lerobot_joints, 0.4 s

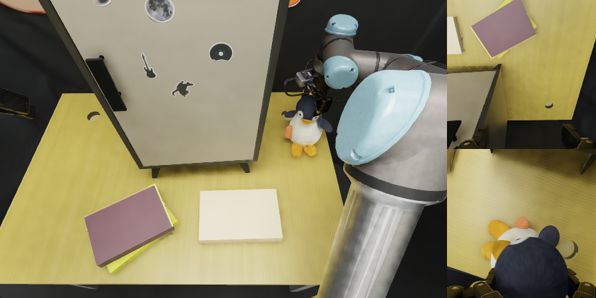R joints 81 -52 82 -119 -90 62, 710 -298 189, 0 0 -100, 95 33 0, 79. L joints 72 -126 113 -103 -82 -16, 373 379 551, 45 0 -89, -1 100 0, 88. Camera 79 -6 902, 53 2 -85, 1 -100 -1
{"right_j1.pos": 80.9, "right_j2.pos": -52.3, "right_j3.pos": 81.9, "right_j4.pos": -119.2, "right_j5.pos": -90.2, "right_j6.pos": 62.1, "right_grip.pos": 90, "left_j1.pos": 72.1, "left_j2.pos": -126.1, "left_j3.pos": 112.8, "left_j4.pos": -102.7, "left_j5.pos": -81.9, "left_j6.pos": -16.3, "left_grip.pos": 100}

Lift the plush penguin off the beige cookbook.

{"right_j1.pos": 80.8, "right_j2.pos": -52.0, "right_j3.pos": 82.3, "right_j4.pos": -119.9, "right_j5.pos": -90.2, "right_j6.pos": 62.0, "right_grip.pos": 44, "left_j1.pos": 72.1, "left_j2.pos": -126.1, "left_j3.pos": 112.8, "left_j4.pos": -102.7, "left_j5.pos": -81.9, "left_j6.pos": -16.3, "left_grip.pos": 100}
